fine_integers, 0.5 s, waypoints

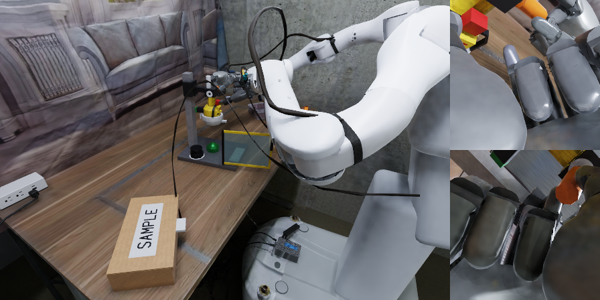R 608 15 276, -38 89 -25, -93 -37 6, 15, tips -39 -148 233, -38 -175 233, -13 -141 136, 7 -140 130, 21 -146 122. L 540 63 261, 97 17 -19, 17 -99 -1, 47, tips -65 142 221, -64 199 221, -25 149 130, -6 151 126, 10 156 118. Camera 98 807 546, 44 -74 -51, -86 -51 0
60780,1455,27612,-16905,11971,13655,1484,-3909,-14847,23310,-3812,-17477,23343,-1342,-14050,13621,685,-14005,13027,2071,-14633,12200,54024,6304,26078,-23293,-1930,-19239,4660,-6456,14230,22065,-6374,19923,22088,-2485,14923,13037,-573,15070,12562,1020,15619,11834

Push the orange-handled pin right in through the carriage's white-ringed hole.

60113,2842,27534,-17032,11870,13724,0,-3908,-14843,23313,-3812,-17479,23344,-1341,-14049,13623,685,-14006,13026,2073,-14629,12205,54033,6325,26101,-23294,-1930,-19238,5020,-6456,14236,22064,-6369,19910,22087,-2485,14923,13036,-573,15070,12562,1019,15622,11830
